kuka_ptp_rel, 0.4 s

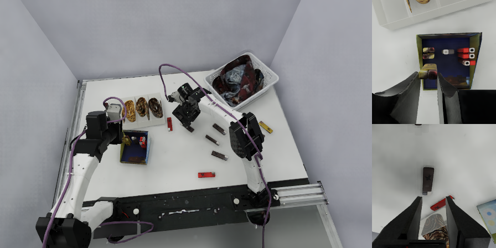R joints 32 122 103 -50 -10 -15, 383 -41 81, 20 33 -92, -76 64 6, 40. L joints -7 64 55 -36 3 3, 299 262 179, 70 -14 -70, -19 -98 0, 23. Camera -128 -1 987, 48 -3 -87, -9 -100 -2

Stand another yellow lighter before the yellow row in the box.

R: PTP_REL {A1 0.14, A2 0.24, A3 -2.96, A4 3.28, A5 0.41, A6 0.26}
R: GRIP(41.5)
L: PTP_REL {A1 -0.29, A2 -0.19, A3 -0.07, A4 0.20, A5 -0.17, A6 -0.17}
L: GRIP(11.5)
